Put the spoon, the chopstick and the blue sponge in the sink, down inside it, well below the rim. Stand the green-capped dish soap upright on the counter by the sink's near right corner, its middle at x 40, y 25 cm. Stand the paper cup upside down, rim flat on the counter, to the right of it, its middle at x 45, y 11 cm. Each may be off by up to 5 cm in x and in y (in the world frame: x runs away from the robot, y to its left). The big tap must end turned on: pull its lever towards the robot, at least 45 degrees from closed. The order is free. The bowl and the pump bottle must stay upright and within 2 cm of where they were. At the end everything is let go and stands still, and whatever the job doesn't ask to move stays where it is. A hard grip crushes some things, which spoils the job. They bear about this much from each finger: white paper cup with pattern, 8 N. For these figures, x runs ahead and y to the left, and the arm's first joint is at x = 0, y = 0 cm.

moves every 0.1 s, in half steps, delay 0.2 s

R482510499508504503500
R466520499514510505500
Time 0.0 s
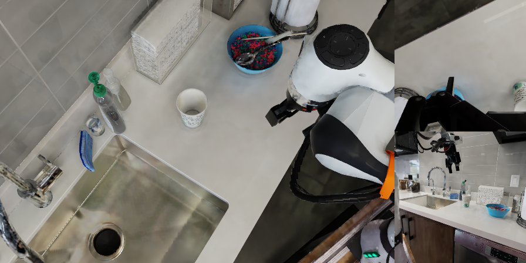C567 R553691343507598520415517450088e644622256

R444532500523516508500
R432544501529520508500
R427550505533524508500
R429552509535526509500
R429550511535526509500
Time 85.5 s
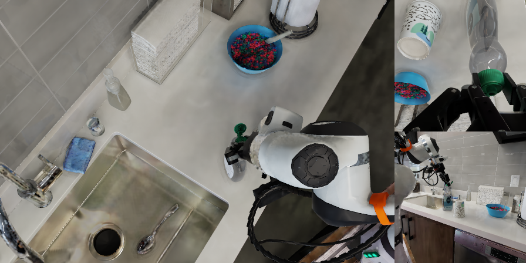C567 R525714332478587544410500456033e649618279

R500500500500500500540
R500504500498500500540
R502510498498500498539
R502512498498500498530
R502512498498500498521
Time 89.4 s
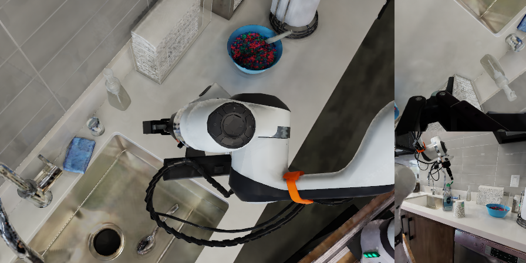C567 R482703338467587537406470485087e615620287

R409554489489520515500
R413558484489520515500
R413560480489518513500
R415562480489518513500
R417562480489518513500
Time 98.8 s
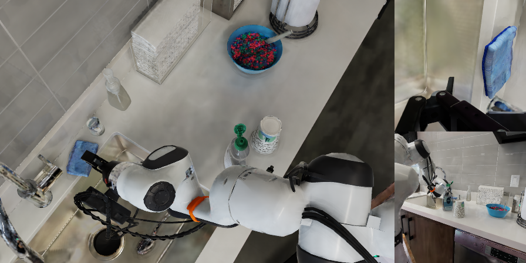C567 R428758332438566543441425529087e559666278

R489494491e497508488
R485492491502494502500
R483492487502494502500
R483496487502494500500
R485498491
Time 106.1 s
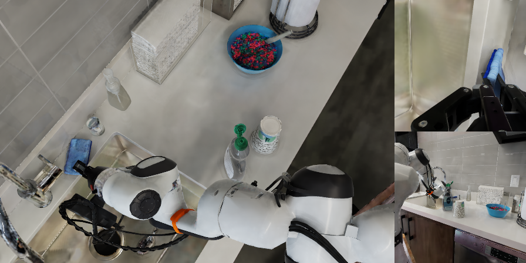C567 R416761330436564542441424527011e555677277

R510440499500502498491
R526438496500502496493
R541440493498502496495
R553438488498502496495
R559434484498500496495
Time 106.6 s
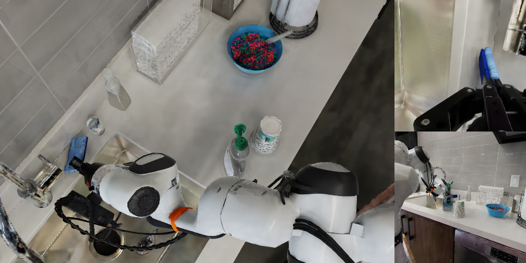C567 R416754331436563543442423527005e557672277

R551442486
R539456487
R531468490
R523474494
R516476495
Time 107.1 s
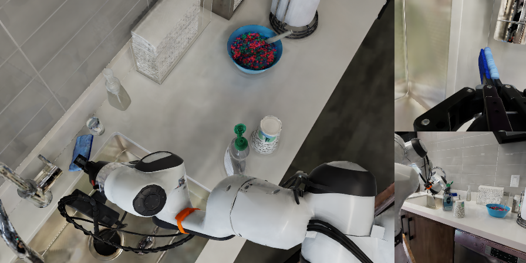C567 R421748330437565543441424528005e560665275

R512474495
R510474497
R508480497
R504490496
hold
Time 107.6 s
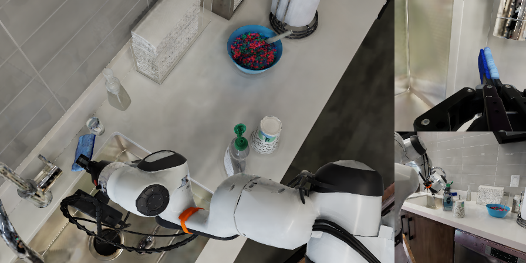C567 R423746329437565543440425527005e561662275

hold
R496504502
R494502502
R494502502
R494502502
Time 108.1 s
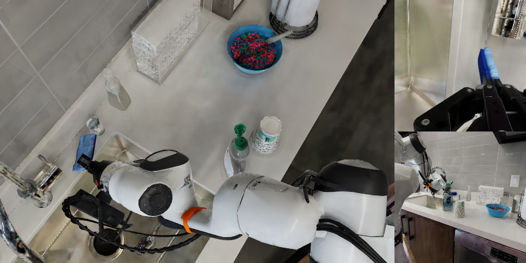C567 R424745329437565542440425527005e562660274

R494502502
R494502502
R494502502
R494502502
R494500502
R494500502
R494500502
R494498502
R496500502
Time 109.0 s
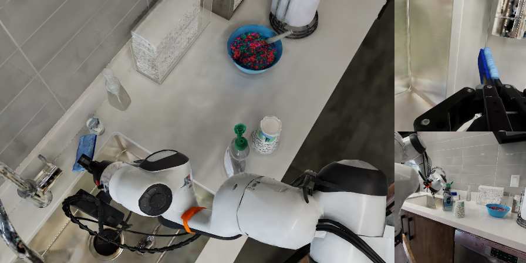C567 R423745329437565542441424527005e562661274

hold
hold
hold
hold
hold
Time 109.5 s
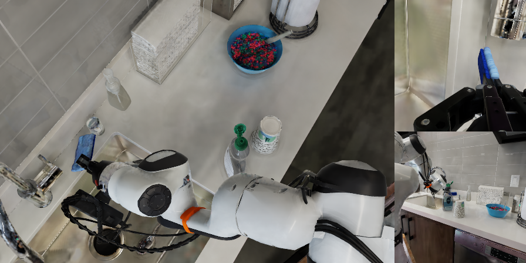C567 R423745329437565542441424527005e562661274

R525498488500498496496
R550498474499494492495
R577500462497492486496
R600502451495490482496
R610514446494488477495
R614528444494484473495
R604552450492482473496
R592570455492482473495
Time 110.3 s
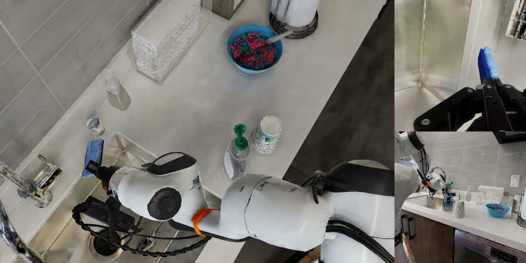C567 R433748324440569540434429524005e565655273

R571582465494482475495
R554586474494482475496
R542588481496482478496
R533590486495484480495
R527596490497484480496
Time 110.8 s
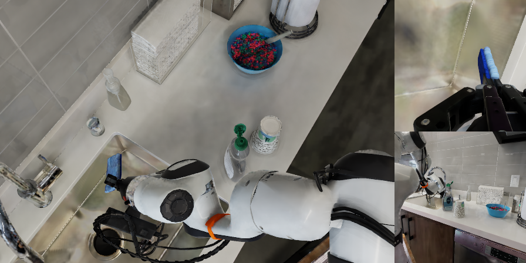C567 R443763319447578532423439520005e566653277

R521596490497484480495
R511568491499488486496
R507560492499488486496
R505554492499488486495
R505552492499490486496
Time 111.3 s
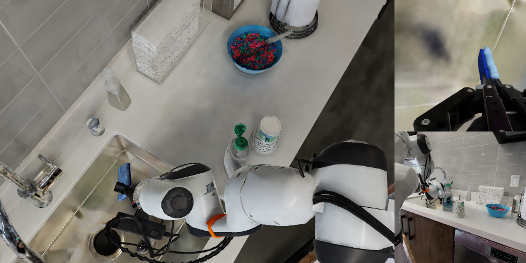C567 R447778318452583527417447517005e563658282

R504542496501492488496e489520513
R504536496501492488495
R504532494501492490496
R507530492499494490496
R506528494499496490496
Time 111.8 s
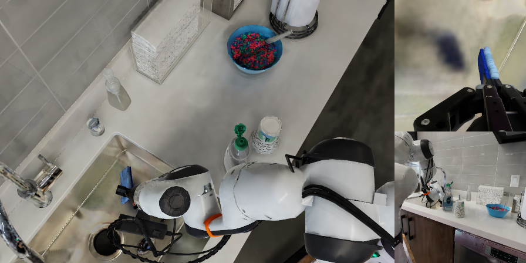C567 R447786318454585525414450513005e561662285

R506526494499496490496
R506526494499496490496
R507524492499496490496
R509524493499496490496
R506516494501496490496
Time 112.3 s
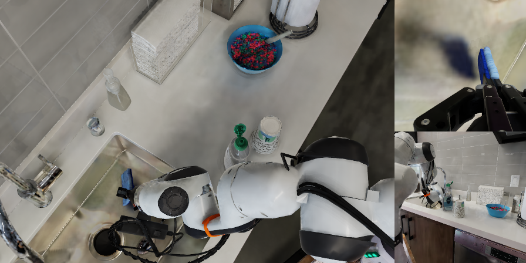C567 R447791317456587523413452512005e559665287

R506512494501498492496
R506506494501498492496
R506506494501498492496
R508504495499498492496
R509504493498498494495
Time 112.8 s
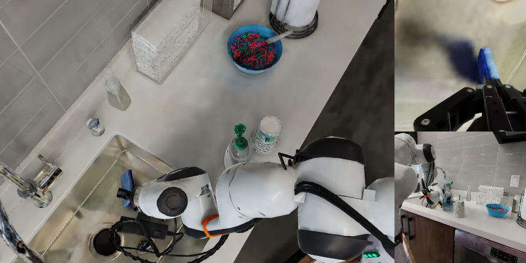C567 R447792317456587523412453511005e559666287

R507504492
R506500496
R506500498
R504498500
R504498500
